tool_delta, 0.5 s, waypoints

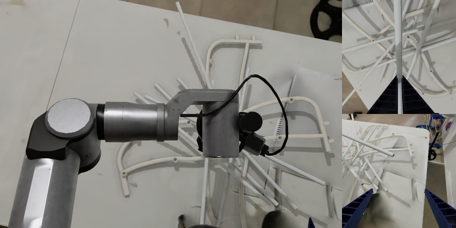R 380 1009 36, -4 56 83, 100 1 5, 103. L 105 999 251, 10 98 17, -45 20 -87, 9. Camera 1162, 0 96 28, 100 0 0

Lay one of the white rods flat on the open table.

L380553509494490442491
